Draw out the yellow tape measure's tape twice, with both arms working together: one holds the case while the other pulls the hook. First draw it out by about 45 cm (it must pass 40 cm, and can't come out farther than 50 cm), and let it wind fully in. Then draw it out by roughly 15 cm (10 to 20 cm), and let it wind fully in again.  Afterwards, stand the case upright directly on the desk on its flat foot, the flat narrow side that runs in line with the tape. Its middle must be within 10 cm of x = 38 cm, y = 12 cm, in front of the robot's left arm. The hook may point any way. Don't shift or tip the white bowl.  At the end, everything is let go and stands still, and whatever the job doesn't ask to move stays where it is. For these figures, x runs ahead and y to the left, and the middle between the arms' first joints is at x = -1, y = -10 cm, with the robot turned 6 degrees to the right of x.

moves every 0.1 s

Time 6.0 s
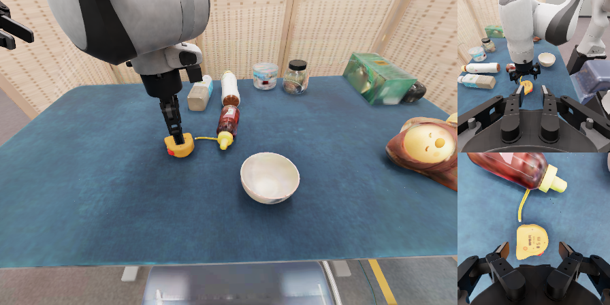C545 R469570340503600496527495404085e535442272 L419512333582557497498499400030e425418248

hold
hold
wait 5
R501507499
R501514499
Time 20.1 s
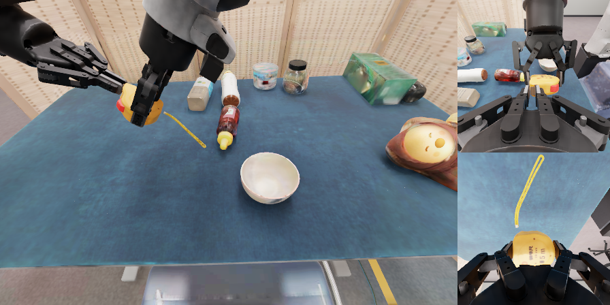C545 R460543324442582499501500400064e559426257 L450532332582557495495499400011e429418250

L466479502
R502502500 L449467503
R506504500 L437458504
R507505500 L429452504501497501490
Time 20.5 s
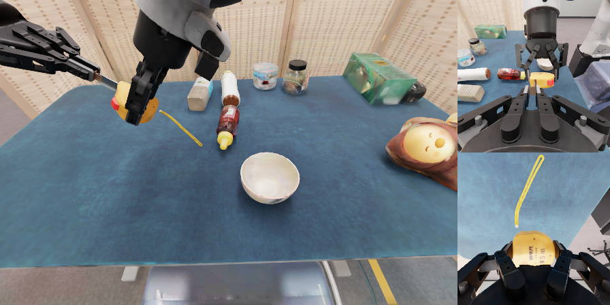C545 R459542324442582499501500400064e559426257 L438524332583556494494499400011e427418249

R507505500 L426450504501497502490
R506504500 L426449504501498502490
R505503500 L428449503
R504502500 L429450503
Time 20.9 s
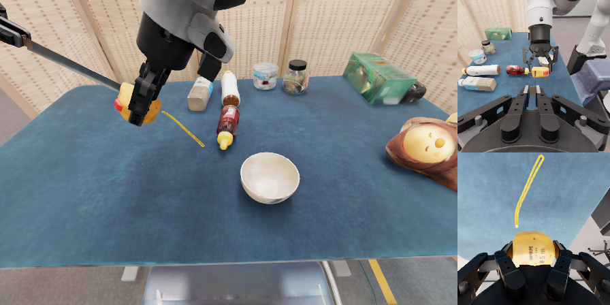C545 R460543324442582499501500400064e559426257 L417510333582556498497501400011e424419249

R503502499 L431450503
R502501499 L431451504
L430451504
L429451503
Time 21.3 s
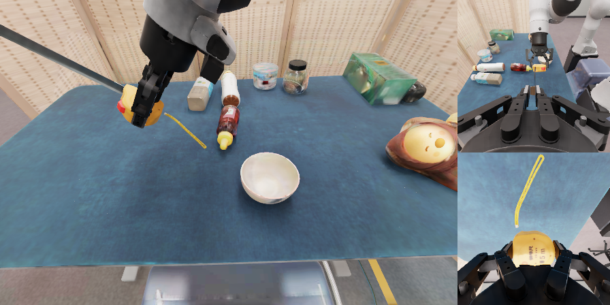C545 R461543324443582499500499400064e559426257 L397496334582557497497500400011e421421256

L429450503
R499498502 L428450504
R499498502 L427449504
R499498503 L429450504
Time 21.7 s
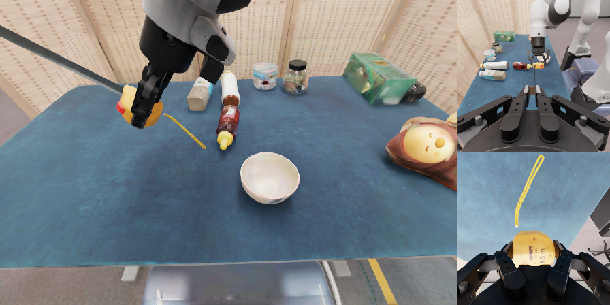C545 R461543324443582499501499400064e559426257 L378483335582557497497500400011e413428267

R499498502 L431452504
R499498502 L441458504
R499499501 L449463503
L463471501
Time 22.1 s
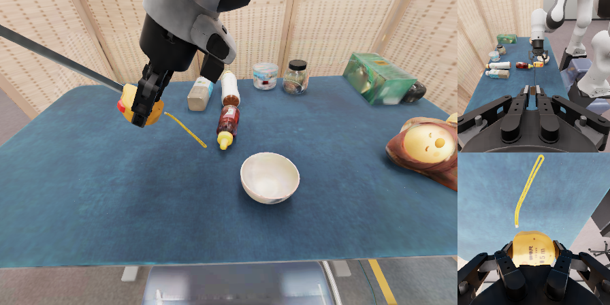C545 R461543324443582500500500400064e559426257 L362474336583556497496501400011e400439274

L474477500
L492486498
L505493496
L520500495
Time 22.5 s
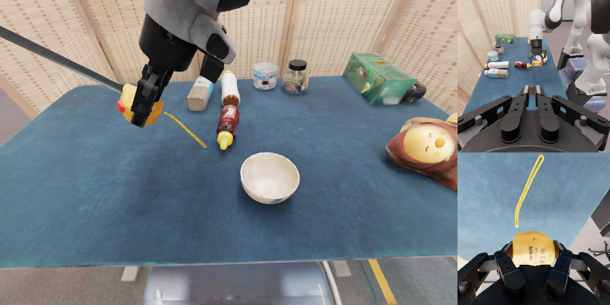C545 R461543324443582500500500400064e559426257 L360474338583556494494499400011e395444276

L530507493
L538512491502497501490
L542514489503496501490
L544515486503495500490
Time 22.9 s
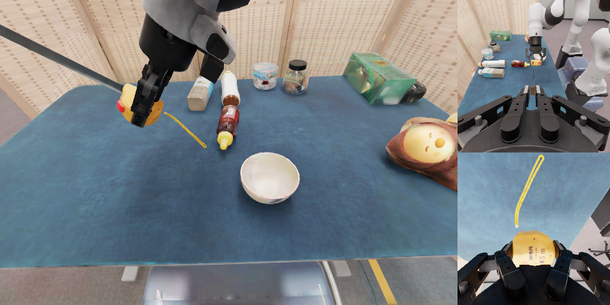C545 R461543324443582500500500400064e559426257 L370481339581557491491496400011e404438276

L544516484504494500490
L535511483504494499490
L536512483504495499490
L537513484504495499490
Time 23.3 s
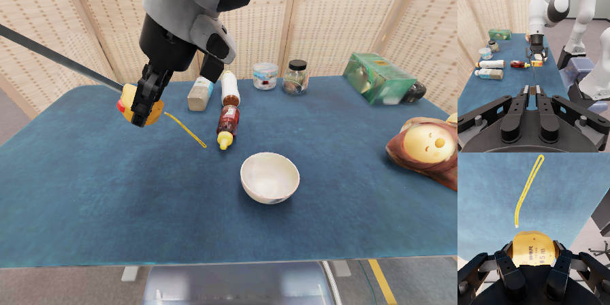C545 R461543324443582500500500400064e559426257 L380487338581557491492496400011e413431271

L542517485504495499490
L536513487504496499490
L538514487504496499490
L540515488503496500490
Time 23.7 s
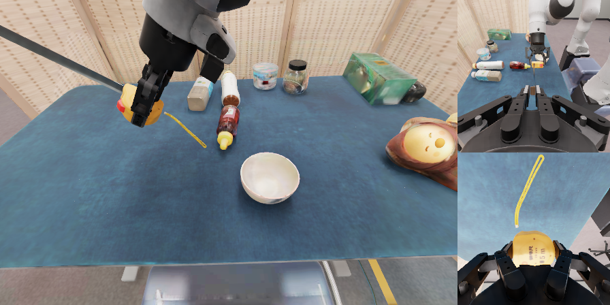C545 R461543324443582500500500400064e559426257 L389494337582557492493497400011e418426266

L544517488503496500490
L538513489503496500490
L539513489502496500490
L541515489502496500490
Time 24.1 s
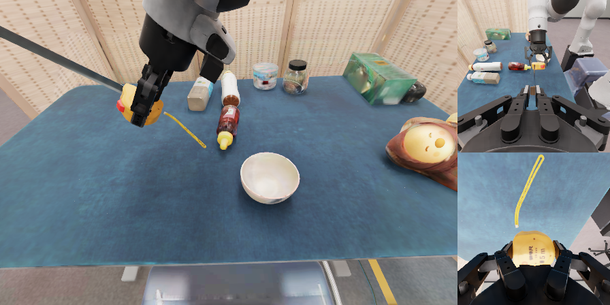C545 R460543324443582499500499400064e559426257 L399501336582557493493498400011e421423261

L544517490502496500490
L538513490502496501490
L539514490502496501490
L540516491502496501490
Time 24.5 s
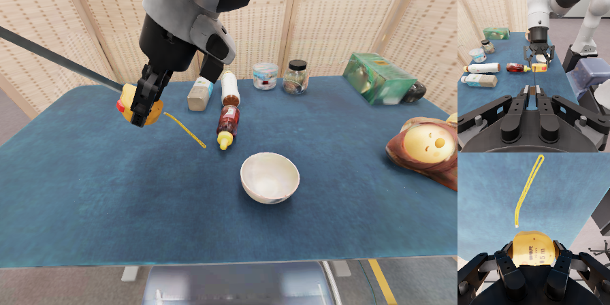C545 R460543324443582499500499400064e559426257 L410508336582557493493498400011e423421256

L543518491502496501490
L537515492501496501490
L538516492502496500490
L539517493502496500490
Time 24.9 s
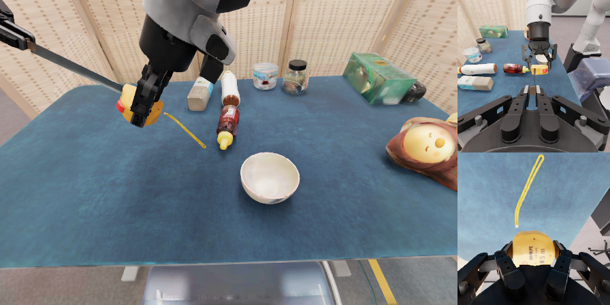C545 R460543324443582499500499400064e559426257 L420514335582557492492498400011e425420253

L542520493502495500490
L536516494502495500490
L537518494502495500490
L538519495502495500490
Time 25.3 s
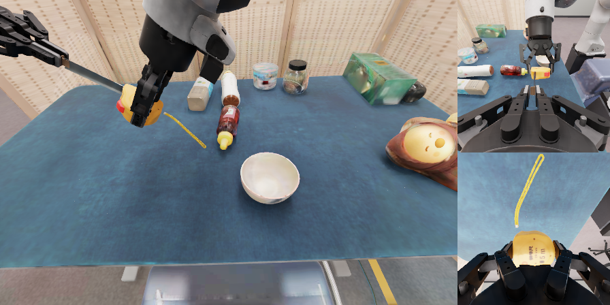C545 R460543324443582499500499400064e559426257 L430521334582557492492498400011e427419252

L540521495502495500490
L535518495502495500490
L531516496502495501490
L526513497503495501490
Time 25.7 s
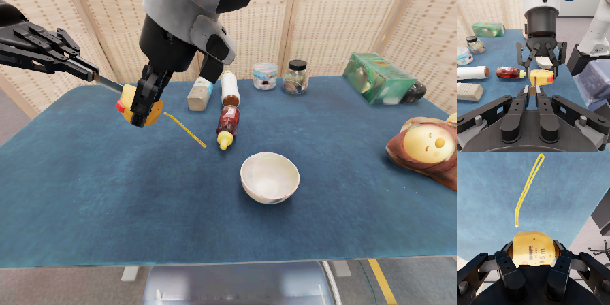C545 R460543324443582499500499400064e559426257 L440527333582556492492497400011e428419252

L522511497503495501490
L519510498503495501490
L516508498503495501490
L511506499503495501490
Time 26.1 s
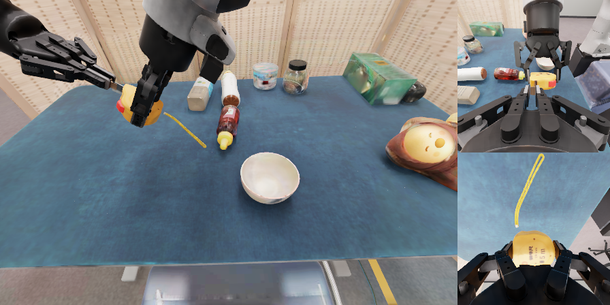C545 R460543324443582499500499400064e559426257 L446530333582556492492497400011e429419252

L509504499503495501490
L508504499503495501490
L508504499503495501490
L509505499503496501490
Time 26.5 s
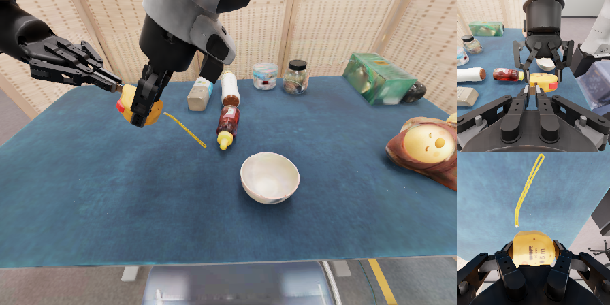C545 R460543324443582499500499400064e559426257 L448532332582556492492497400011e430419252

L509505500503496501490
L507504500503496501490
L504503500503496501490
L502502500503496501490
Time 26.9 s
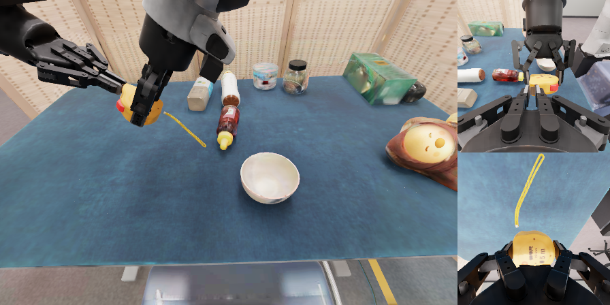C545 R460543324442582499500500400064e559426257 L450533332582556492492497400011e430419252

L501501500503496501490
L501501500503496501490
L501501500503496501490
L500501500503496501490
